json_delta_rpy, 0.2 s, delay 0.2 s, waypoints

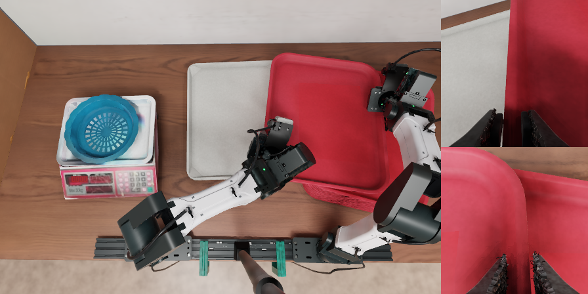R 453 -421 154, 66 -20 -73, -14 -98 15, 15. L 311 -66 185, 83 -3 -56, -17 -96 -20, 13. Camera 32 45 916, 31 2 -95, 1 -100 -2

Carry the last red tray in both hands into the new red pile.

{"right": {"position": {"x": -21.4, "y": -71.3, "z": 34.3}, "rotation": {"roll": -2.2, "pitch": -4.8, "yaw": 0.4}, "grip": 0.00}, "left": {"position": {"x": -4.2, "y": -69.7, "z": 9.1}, "rotation": {"roll": -1.5, "pitch": -2.3, "yaw": 0.7}, "grip": 0.00}}
